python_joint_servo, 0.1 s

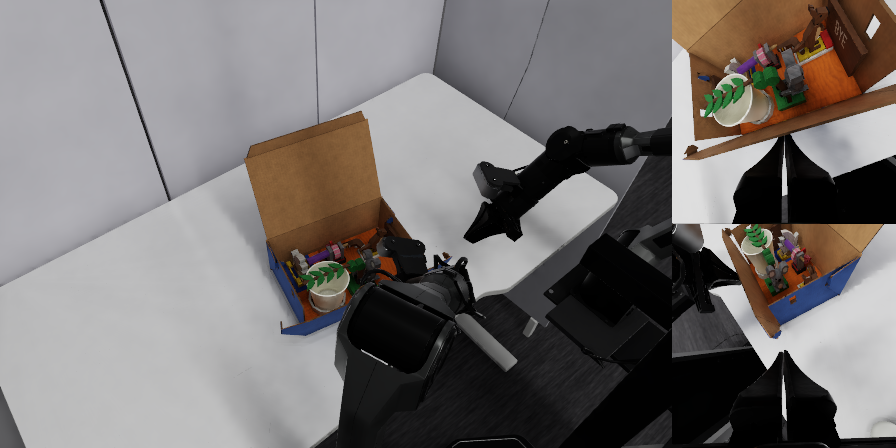R joints 8 72 -28 51 43 -78, 206 -155 113, 23 60 -77, 78 -58 -22, 0. L joints -70 100 -48 51 45 -73, 222 57 73, 57 6 -82, -46 -81 -37, 0. Camera -128 424 879, 51 -40 -76, -62 -79 0
right.servo_j([0.146, 1.259, -0.492, 0.885, 0.753, -1.357])
right.gripper.move(0.000)
left.servo_j([-1.217, 1.744, -0.834, 0.897, 0.791, -1.283])
left.gripper.move(0.000)

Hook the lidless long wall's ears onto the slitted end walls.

left.servo_j([-1.189, 1.734, -0.865, 0.878, 0.805, -1.235])
